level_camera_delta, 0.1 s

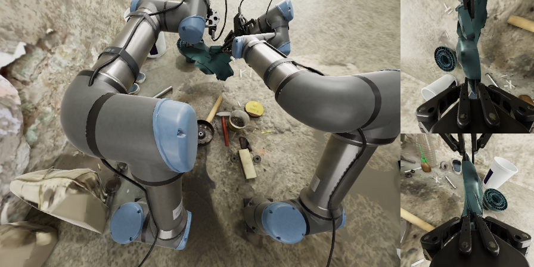R 105 527 698, -71 67 19, 0 -28 96, 9. L -54 473 680, -17 91 38, -4 37 -93, 18. Camera 769, 0 92 40, 100 0 0

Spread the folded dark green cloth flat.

R502501500500501501491 L499496501501500502482
